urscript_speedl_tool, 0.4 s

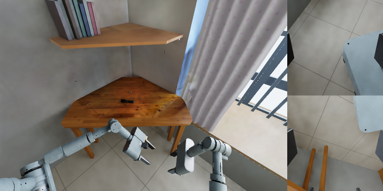R 169 766 286, -32 94 10, -30 0 -95, 88. L 43 757 327, 66 72 -22, -31 -1 -95, 88. Base. Head 0 41. Camera 875, 0 66 76, 100 0 0

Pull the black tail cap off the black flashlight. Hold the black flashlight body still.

speedl(in_tool([0.000, 0.001, 0.000, 0.00, 0.00, 0.00]), a=5) # right
rq_move(3) # right
speedl(in_tool([0.001, 0.000, -0.001, 0.00, 0.00, 0.00]), a=5) # left
rq_move(1) # left
set_base([0.046, 0.005, 0.017])
set_head([0.00, 0.00])
